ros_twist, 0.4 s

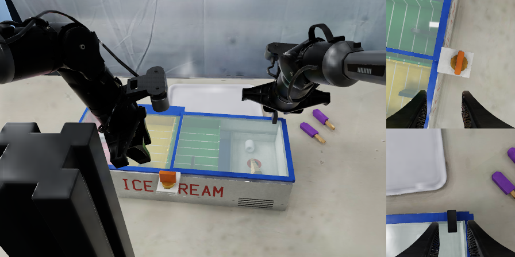R 422 -211 143, 56 -4 -83, -7 -100 0, 25. L 259 50 175, 11 -34 -94, -99 -10 -8, 32. Camera -157 -48 592, 75 2 -66, 3 -100 0

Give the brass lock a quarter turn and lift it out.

right_twist: {linear: {x: 0.000, y: 0.000, z: 0.000}, angular: {x: 0.00, y: 0.00, z: 0.00}}
right_gripper: {position: 0.024}
left_twist: {linear: {x: -0.007, y: -0.033, z: -0.022}, angular: {x: 0.04, y: 0.07, z: -0.16}}
left_gripper: {position: 0.032}
